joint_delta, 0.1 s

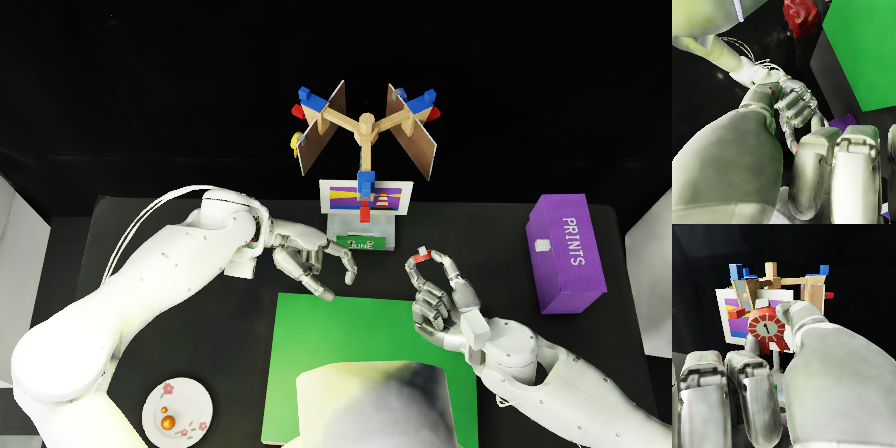R joints 46 -62 26 118 72 -10 4, 468 -95 263, 79 42 44, 2 -74 67, 32, tips -48 -77 198, -44 -116 198, -22 -77 99, -1 -79 92, 17 -86 81. L joints 107 -43 -24 80 -47 43 20, 411 56 263, -72 -53 -44, 69 -50 -52, 47, tips -50 70 198, -48 127 199, -20 76 100, 0 77 94, 19 84 83. Camera 49 44 1232, 45 1 -90, 2 -100 -1

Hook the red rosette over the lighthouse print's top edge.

R533517479487543500516487t500500500 L500500500500500500500502t500501500i500499500m500500500r500500500l500500500
